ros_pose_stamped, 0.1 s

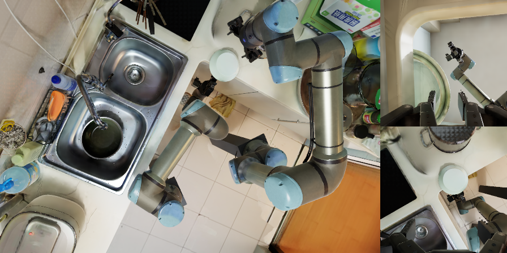R 533 -200 627, 0 -1 -100, -98 -17 0, 88. L 437 -220 167, 16 -17 97, -64 73 23, 35. Camera 474 201 1553, -14 -14 -98, -39 -90 19
right_pose: {position: {x: 0.5333, y: -0.1998, z: 0.6265}, orientation: {x: 0.766, y: -0.643, z: 0.001, w: 0.003}}
right_gripper: {position: 0.0876}
left_pose: {position: {x: 0.4372, y: -0.2198, z: 0.1674}, orientation: {x: 0.108, y: 0.044, z: 0.348, w: 0.930}}
left_gripper: {position: 0.0352}

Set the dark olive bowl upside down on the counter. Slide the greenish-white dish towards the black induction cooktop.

right_pose: {position: {x: 0.5333, y: -0.1999, z: 0.6264}, orientation: {x: 0.766, y: -0.643, z: 0.000, w: 0.003}}
left_pose: {position: {x: 0.4239, y: -0.1928, z: 0.1628}, orientation: {x: 0.065, y: 0.048, z: 0.277, w: 0.958}}
left_gripper: {position: 0.0349}
